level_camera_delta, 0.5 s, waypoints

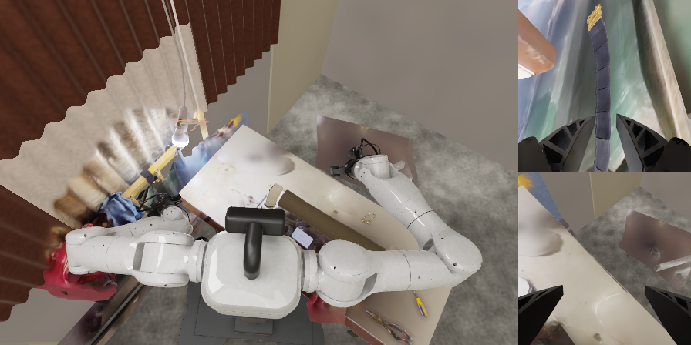R 346 1061 586, -10 84 53, 98 1 18, 89. L -418 1223 530, -52 57 64, -77 0 -63, 34. Camera 1274, 1 88 47, 100 -1 0

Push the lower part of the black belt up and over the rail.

L495505508500500500496
